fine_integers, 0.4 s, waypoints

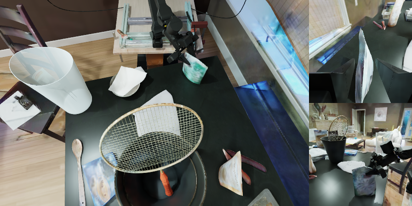R 263 169 166, 60 63 -49, 68 -73 -9, 41. Camera 826 -6 834, -44 -2 -90, 1 100 -2
26346,16887,16552,-22421,-8170,-12487,4104

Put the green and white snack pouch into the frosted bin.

26337,16883,16570,-22375,-8234,-12447,3416
